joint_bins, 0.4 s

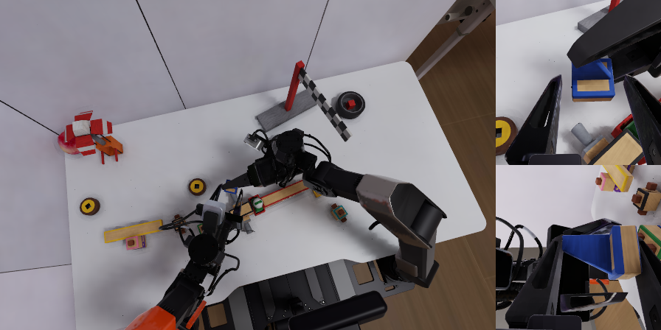R joints 39 121 -78 -26 50 66, 319 100 166, -3 98 -21, 14 -20 -97, 50. L joints -44 90 -24 -54 12 -6, 310 97 155, 82 -50 -28, -49 -86 9, 49. Camera 177 86 823, 27 -7 -96, -26 -97 0

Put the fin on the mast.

128 128 128 128 128 128 92 129 131 127 125 127 129 20
